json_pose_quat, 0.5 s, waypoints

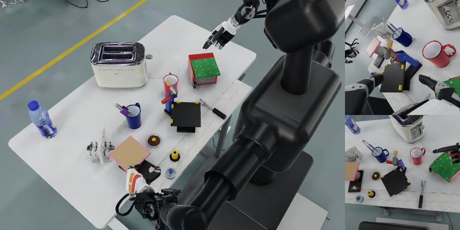R 434 -229 271, 29 84 -46, 54 -54 -64, 50, tips -16 97 204, -18 168 212, -23 117 143, -43 121 142, -62 127 142. L 285 331 160, 12 -87 -49, 93 27 -25, 63, tips 0 105 184, 6 192 188, 14 135 130, 34 139 128, 53 146 128. Camera -84 644 1135, 37 -46 -81, -78 -63 0
{"right": {"position": [0.434, -0.229, 0.271], "rotation": [0.442, -0.836, -0.183, -0.270], "gripper": 0.050, "thumb": [-0.016, 0.097, 0.204], "index": [-0.018, 0.168, 0.212], "middle": [-0.023, 0.117, 0.143], "ring": [-0.043, 0.121, 0.142], "little": [-0.062, 0.127, 0.142]}, "left": {"position": [0.285, 0.331, 0.160], "rotation": [0.330, 0.467, 0.724, -0.385], "gripper": 0.063, "thumb": [0.000, 0.105, 0.184], "index": [0.006, 0.192, 0.188], "middle": [0.014, 0.135, 0.130], "ring": [0.034, 0.139, 0.128], "little": [0.053, 0.146, 0.128]}}

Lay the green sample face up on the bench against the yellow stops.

{"right": {"position": [0.414, -0.212, 0.268], "rotation": [0.492, -0.801, 0.020, -0.342], "gripper": 0.039, "thumb": [-0.016, 0.101, 0.204], "index": [-0.018, 0.165, 0.211]}, "left": {"rotation": [0.329, 0.466, 0.725, -0.386], "gripper": 0.070, "little": [0.053, 0.146, 0.127]}}
